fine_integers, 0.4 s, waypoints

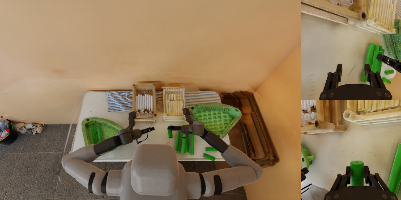R 375 -125 114, 32 48 -81, 2 -86 -50, 26. L 349 19 146, 44 -51 -74, 11 -79 61, 47. Camera -87 22 1259, 52 0 -86, 1 -100 1
37493,-12470,11391,-25783,834,-4349,2636,34932,1859,14574,24530,3348,5224,4714

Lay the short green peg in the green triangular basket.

39361,-1946,11891,-25017,-351,-3834,676,34732,1857,14374,24579,3509,5116,4782
